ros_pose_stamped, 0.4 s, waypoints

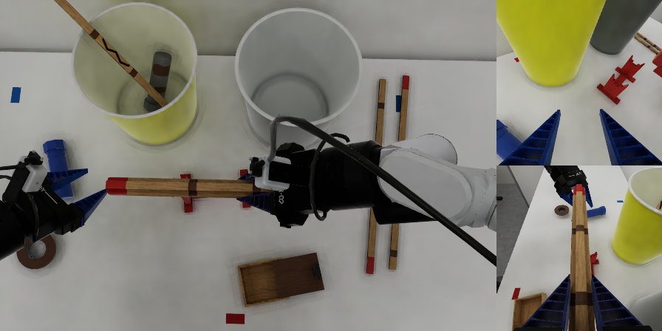R 348 -6 213, 1 82 -57, 100 -1 0, 28. L 375 256 128, 57 -64 -51, -65 -74 19, 55. Camera 183 -17 1034, 24 0 -97, 1 -100 0
right_pose: {position: {x: 0.3477, y: -0.0059, z: 0.2132}, orientation: {x: -0.630, y: -0.624, z: -0.328, w: 0.326}}
right_gripper: {position: 0.0279}
left_pose: {position: {x: 0.3747, y: 0.2559, z: 0.1283}, orientation: {x: 0.830, y: -0.262, z: 0.425, w: 0.250}}
left_gripper: {position: 0.0552}

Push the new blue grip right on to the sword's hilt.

right_pose: {position: {x: 0.3473, y: -0.0055, z: 0.2135}, orientation: {x: -0.629, y: -0.624, z: -0.329, w: 0.326}}
right_gripper: {position: 0.0118}
left_pose: {position: {x: 0.3757, y: 0.2936, z: 0.0882}, orientation: {x: 0.888, y: -0.042, z: 0.441, w: 0.119}}
left_gripper: {position: 0.0557}
